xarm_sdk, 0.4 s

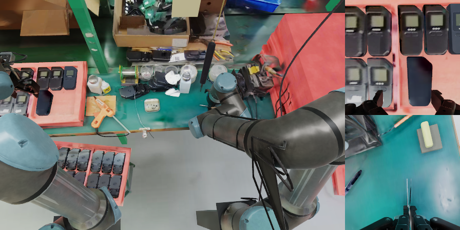R 518 -271 16, 14 -3 -99, -97 22 -14, 5. L 537 503 165, 0 0 -100, -2 -100 0, 80. Camera 69 -2 1035, 37 -8 -92, -8 -100 5
right.set_servo_cartesian([517.5, -271.2, 15.9, -171.7, 0.1, -102.7])
right.set_gripper_position(48)
left.set_servo_cartesian([537.0, 503.3, 165.4, -180.0, -0.2, -1.2])
left.set_gripper_position(771)

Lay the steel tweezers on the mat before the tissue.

right.set_servo_cartesian([510.3, -241.4, 52.1, -171.8, 0.0, -107.0])
right.set_gripper_position(1)
left.set_servo_cartesian([536.9, 503.3, 165.4, -180.0, -0.2, -1.2])
left.set_gripper_position(776)
